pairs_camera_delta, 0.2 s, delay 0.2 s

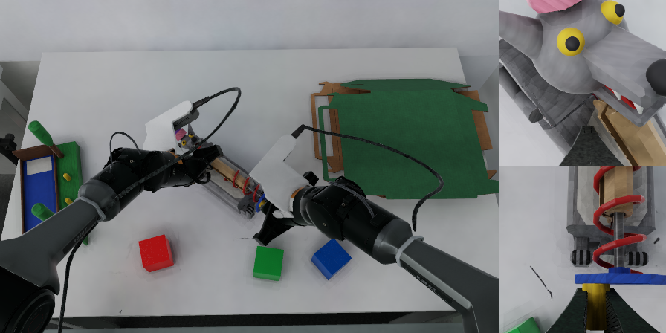R 35 73 786, -38 9 92, 62 -71 33, 13. L -92 7 848, 31 4 95, 86 -44 -26, 0. Camera 850, -1 -42 -91

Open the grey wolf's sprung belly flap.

R: position x=+0 y=+0 z=+0 grip=-13 | L: position x=+2 y=+7 z=+6 rotation rx=-1.8 ry=-0.6 rz=+0.6
